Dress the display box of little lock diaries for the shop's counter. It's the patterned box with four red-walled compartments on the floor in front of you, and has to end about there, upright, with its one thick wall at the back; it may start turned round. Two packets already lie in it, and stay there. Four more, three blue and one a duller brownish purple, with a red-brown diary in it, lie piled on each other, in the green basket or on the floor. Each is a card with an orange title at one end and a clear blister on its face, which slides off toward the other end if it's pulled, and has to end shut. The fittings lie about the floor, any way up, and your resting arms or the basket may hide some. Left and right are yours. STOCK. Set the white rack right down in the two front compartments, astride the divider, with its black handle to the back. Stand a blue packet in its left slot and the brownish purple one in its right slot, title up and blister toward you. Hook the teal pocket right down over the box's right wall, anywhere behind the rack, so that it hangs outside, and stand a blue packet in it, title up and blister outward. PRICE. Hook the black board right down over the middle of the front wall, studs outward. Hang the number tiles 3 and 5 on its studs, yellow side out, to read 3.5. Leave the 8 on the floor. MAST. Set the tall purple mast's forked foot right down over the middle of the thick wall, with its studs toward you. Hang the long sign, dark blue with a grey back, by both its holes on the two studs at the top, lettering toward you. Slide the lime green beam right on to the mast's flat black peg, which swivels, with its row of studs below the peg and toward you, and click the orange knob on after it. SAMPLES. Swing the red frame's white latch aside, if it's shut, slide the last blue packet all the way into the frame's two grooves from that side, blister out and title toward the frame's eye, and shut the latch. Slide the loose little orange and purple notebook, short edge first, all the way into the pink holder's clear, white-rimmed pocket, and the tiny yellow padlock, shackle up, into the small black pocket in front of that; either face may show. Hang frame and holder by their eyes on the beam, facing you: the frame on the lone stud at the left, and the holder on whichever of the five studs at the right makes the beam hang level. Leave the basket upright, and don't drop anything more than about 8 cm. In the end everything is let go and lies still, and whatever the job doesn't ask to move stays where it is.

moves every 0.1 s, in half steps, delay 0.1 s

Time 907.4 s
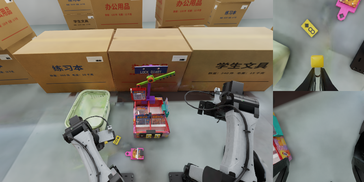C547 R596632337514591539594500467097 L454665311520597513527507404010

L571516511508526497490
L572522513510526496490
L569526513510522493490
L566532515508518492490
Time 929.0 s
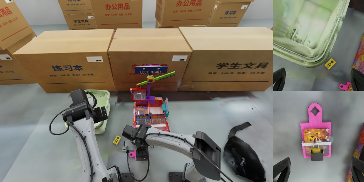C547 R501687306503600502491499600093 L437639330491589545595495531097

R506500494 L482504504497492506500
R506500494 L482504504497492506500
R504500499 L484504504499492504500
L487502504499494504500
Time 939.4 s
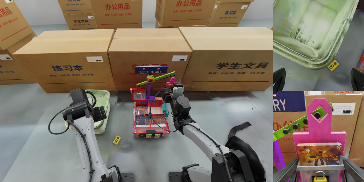C547 R552628380497503600600499503063 L434640330486589543594498535097

R496510530
R497514528
R496512527
R497508525
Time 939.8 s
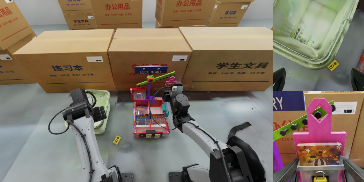C547 R552629383497504600600499503063 L434640330486589543594498535097

R497504528
R497504523
R497502517
R497502511
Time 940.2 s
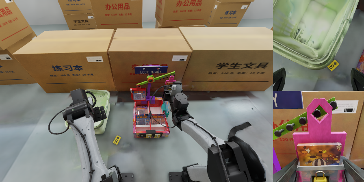C547 R552629386498504600600499502063 L434640330486589543594498535097

R496502510
R496502510
R496502510
R497504508
R497502506
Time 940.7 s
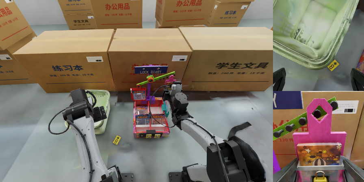C547 R552629387498504600600499502063 L434640330486589543594498535097

hold
hold
hold
hold
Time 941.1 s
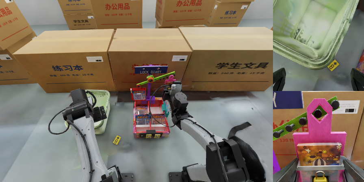C547 R552629387497503600600499503063 L434640330486589543594498535097

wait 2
R499502501
R497502503
R496502507
R494502508
R497502511
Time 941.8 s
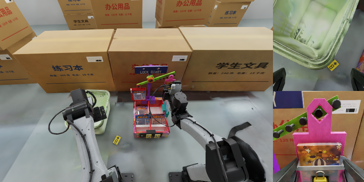C547 R552629388497504600600499503063 L434640330486589543594498535097

R499500513
R499498513
R500498514
R501498513
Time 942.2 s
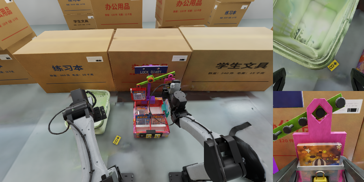C547 R551630390497504600600499503063 L434640330486589543594498535097

R501500513
R500500508
R500500506
hold
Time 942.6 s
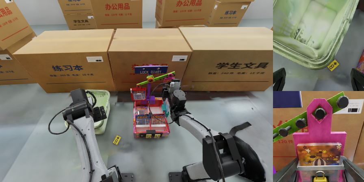C547 R551630392497504600600499503063 L434640330486589543594498535097

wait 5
R501504501
R503508503503500500490
R503516503
R504524501
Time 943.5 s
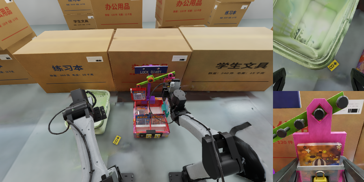C547 R552629393497502600600499503063 L434640330486589543594498535097

R503532497
R504540496
R503548494
R503550494
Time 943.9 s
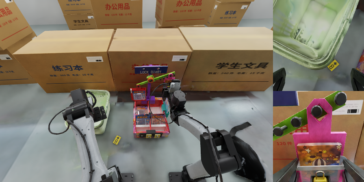C547 R552631393497500600600500503063 L434640330486589543594498535097

R503554494493500499490
R501554496493500499490
R500554494493500499490
R500554494493500499490
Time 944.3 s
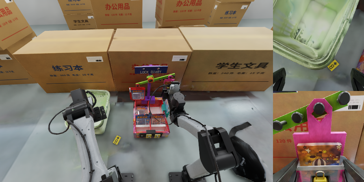C547 R552635393497500600600500503063 L434640330486589543594498535097

R499550493493500499490
R497548494492500497490
R496548493490500499490
R494550492489500497490
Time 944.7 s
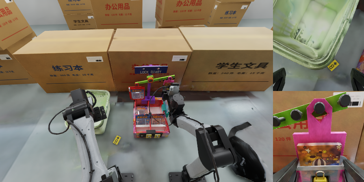C547 R552637394497499600600500503063 L434640330486589543594498535097

R494552492489500497490
R494550492489500497490
R496544493489500497490
R496540493489500497490
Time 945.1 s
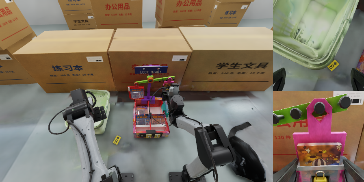C547 R552639394497500600600500503063 L434640330486589543594498535097

R496538493489500497490
R494538492490500499490
R496538493490500499490
R499534493492500497490
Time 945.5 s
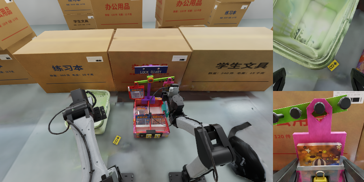C547 R552641393497501600600500503063 L434640330486589543594498535097

R499522496493500499490
R500512497
R499506499
R499506499
